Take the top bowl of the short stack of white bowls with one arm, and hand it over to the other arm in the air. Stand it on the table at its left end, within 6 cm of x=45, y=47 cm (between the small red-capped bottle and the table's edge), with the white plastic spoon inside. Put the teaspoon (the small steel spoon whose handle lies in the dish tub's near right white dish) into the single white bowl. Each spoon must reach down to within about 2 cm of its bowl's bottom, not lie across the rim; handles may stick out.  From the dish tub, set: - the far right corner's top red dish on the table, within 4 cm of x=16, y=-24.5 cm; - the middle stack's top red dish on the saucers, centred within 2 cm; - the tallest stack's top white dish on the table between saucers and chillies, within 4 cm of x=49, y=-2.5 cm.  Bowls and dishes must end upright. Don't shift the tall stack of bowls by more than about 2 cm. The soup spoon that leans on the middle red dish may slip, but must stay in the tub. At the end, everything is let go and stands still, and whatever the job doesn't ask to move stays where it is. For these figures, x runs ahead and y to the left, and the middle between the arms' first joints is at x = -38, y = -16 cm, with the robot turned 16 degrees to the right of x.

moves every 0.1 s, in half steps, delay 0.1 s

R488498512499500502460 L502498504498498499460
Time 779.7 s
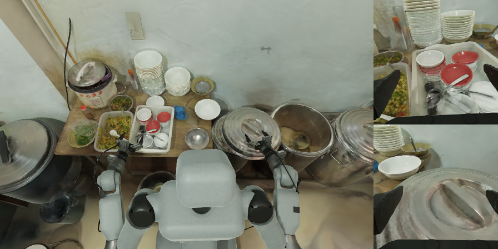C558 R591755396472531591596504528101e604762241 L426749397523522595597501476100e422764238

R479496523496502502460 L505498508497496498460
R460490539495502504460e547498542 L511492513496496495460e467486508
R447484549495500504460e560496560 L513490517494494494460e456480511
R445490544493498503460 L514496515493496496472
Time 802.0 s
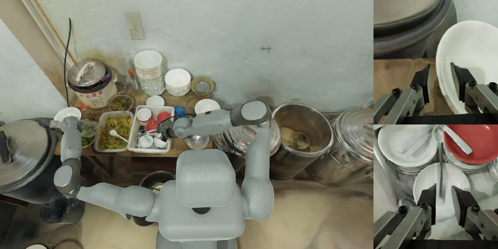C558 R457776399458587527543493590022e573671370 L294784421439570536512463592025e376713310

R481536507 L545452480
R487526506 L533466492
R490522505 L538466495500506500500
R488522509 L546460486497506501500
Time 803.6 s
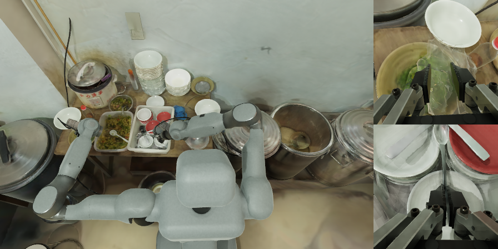C558 R451786402457586527543493590006e567680373 L335761408441569542528469591025e371702287

L575510480496508502500
Re505510503 L548508490497506501500
Re505510503 L547508489497506501500
L557508483496506502500
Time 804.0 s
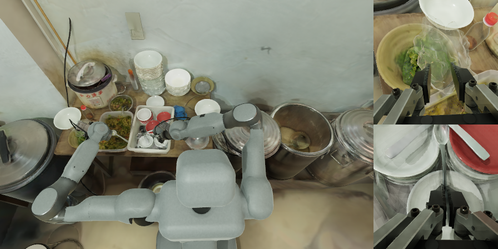C558 R451786402457586527543493590006e567681373 L347762406442569544533470590025e371701285

L576512483496510502500
L578512484496510502500
L577512481496510502500
L576510483496510502500
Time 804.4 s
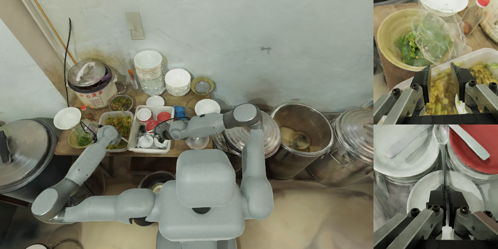C558 R451786402457586527543493590006e567681374 L360763402443569545538473588025e371701285

L548508490497506501500
L548508490497506501500
L559508484496506502500
L578512484496510502500
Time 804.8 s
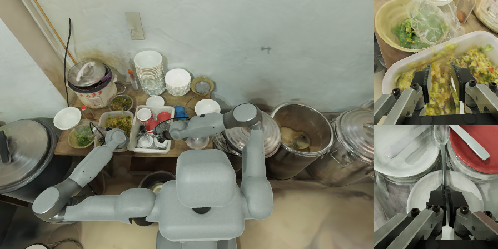C558 R451786402457586527543493590006e567682374 L371764400444568547542475587025e371702286

L550508491499506502500
L547518496497506501500
L554526500496508502500
L554528500496510502500e504530528
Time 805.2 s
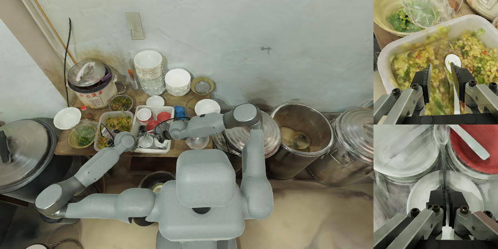C558 R451786402457586527543493590006e567682374 L381766398445568548546477586025e371704290

L533532508496508502500e504532524
L518534516497506501500
L510534518
L504526516497502501500
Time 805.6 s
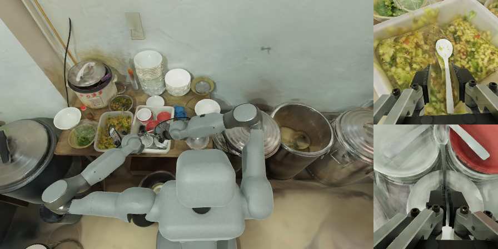C558 R451786402457586527543493590006e567682374 L388772401447568550551478583025e372709295

L504524512
L503514507497502501500
L500512504
L498514508
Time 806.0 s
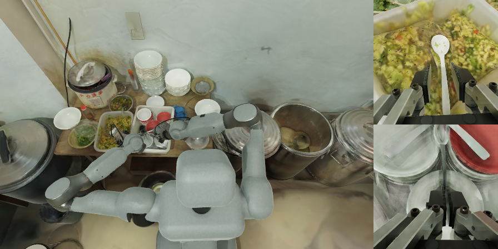C558 R451786402457586527543493590006e567682374 L389775403447568550552479583025e373711297

L499516509499502502500
L500516507
L500516507
L499512506
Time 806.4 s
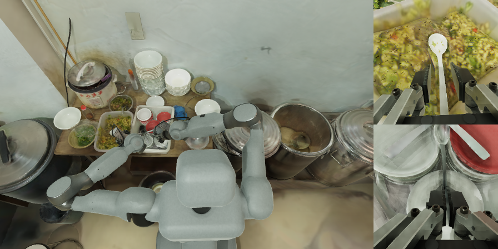C558 R451786402457586527543493590006e567682374 L390778405447568551553480582025e373712299

L497506501e500490507
L498504499e500488504
L496500500
hold
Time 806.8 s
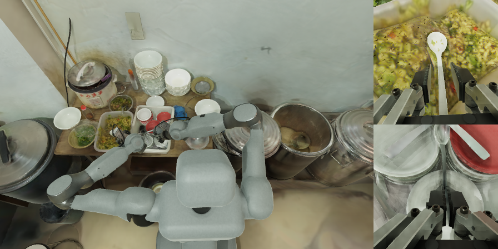C558 R451786402457586527543493590006e567682374 L390779405447568551554480582025e373711300

hold
hold
hold
hold
hold
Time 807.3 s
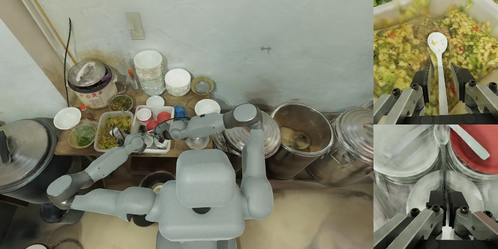C558 R451786402457586527543493590006e567682374 L389779405447568551553480582025e373711300

hold
R499498497500496500496 L498504503
R499498497500492500496 L493510508
R498496496500490500496 L486522512
R499494497500490500496 L481532516
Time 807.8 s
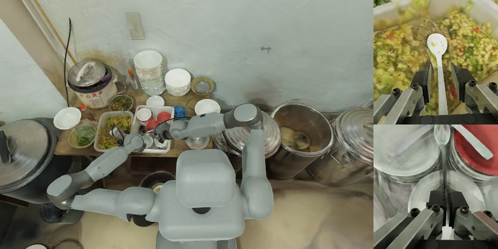C558 R451786401456586525539493592006e568681374 L388780407447568551553480582025e373712300

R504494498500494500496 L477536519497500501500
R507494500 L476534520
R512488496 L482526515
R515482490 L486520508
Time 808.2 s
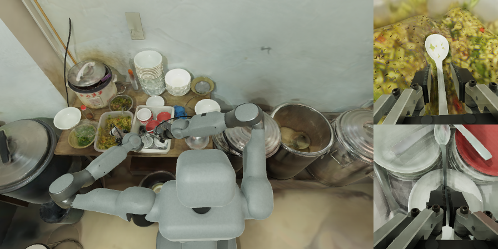C558 R452785401456586524536493593006e569680373 L384786411447568551554480582025e373713301

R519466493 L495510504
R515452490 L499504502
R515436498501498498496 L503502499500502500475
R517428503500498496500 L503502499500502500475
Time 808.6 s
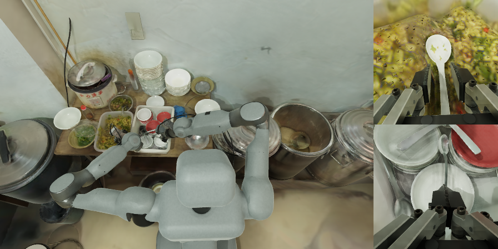C558 R456779399457587524536493593001e573675371 L383787412447568551554481582021e374713302

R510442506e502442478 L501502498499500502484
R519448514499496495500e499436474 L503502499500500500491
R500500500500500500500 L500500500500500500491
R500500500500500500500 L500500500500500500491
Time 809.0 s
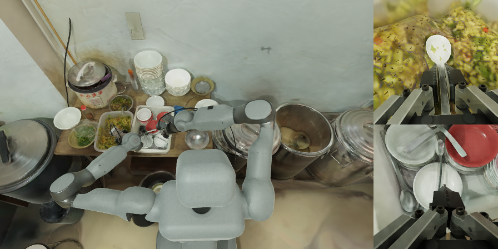C558 R459768401458588523535492593000e575666368 L383787412447568551554481582010e374714302

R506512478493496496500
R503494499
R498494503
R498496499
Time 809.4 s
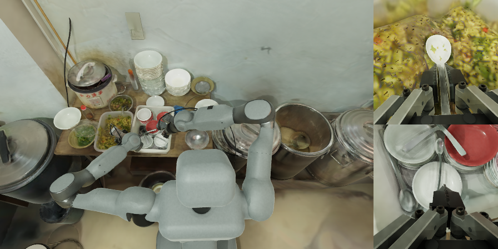C558 R460770399459589521534494594000e575666368 L383787412447568551554481582010e374714302

R498496499
R495502501502500501518
R492510502501500503518
R485524502498502503515
R481536505e471510508
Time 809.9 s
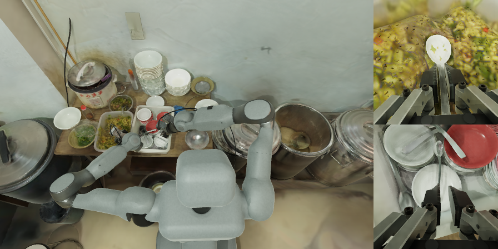C558 R459770400458588521535494594016e574667368 L383787412447568551554481582010e374713302

R480542506497504501500e466514510 L500492500
R480542509499504502500 L498484499
R481542512 L497466501
R483542508 L493448503
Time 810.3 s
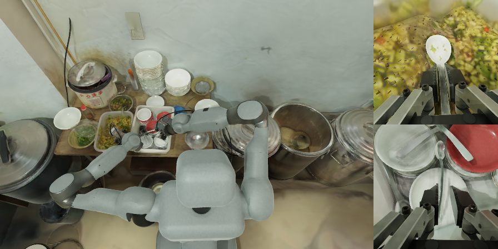C558 R455778401458588521537495593018e569670370 L383786411447569550554482582010e373713301

R483534508 L488434504
R484528507 L484434504
R490520505e495526509 L485448505
R495514501e500522507 L487458506
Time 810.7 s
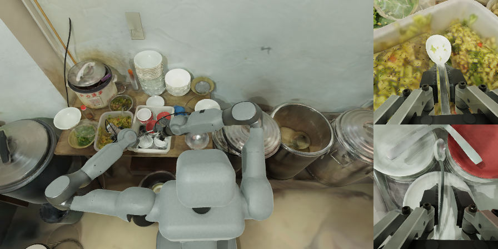C558 R452784403458588521537495593018e565675372 L380776411447569550554482582010e372710298

R496508500 L485464505
R496504502 L485464505
R496504502 L488472504
R496504500 L489476503
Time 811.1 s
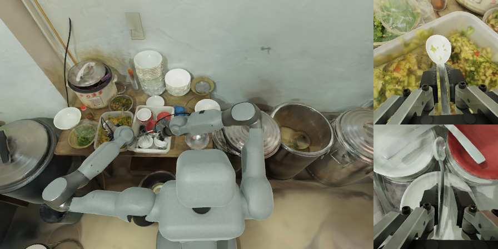C558 R451785403458588521537495593018e565677373 L378770411447569550554481582010e372708296

R497504498 L491482504
L491482504
L491482504
L489480503
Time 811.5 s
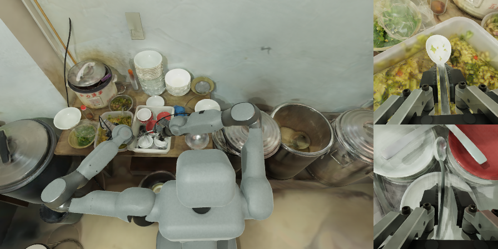C558 R451786403458588521537496593018e565678373 L377767411447569550554481582010e372707296

L491482504
R497500501500500500483 L493488503
R500500500500500500483 L496492502
R500500500500500500490 L496494502
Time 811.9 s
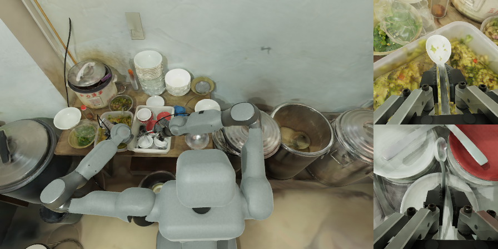C558 R451786403458588521537495593008e564678373 L376765411447568550554481582010e372707295

L496494502
L496496502
L496496502
L499496502
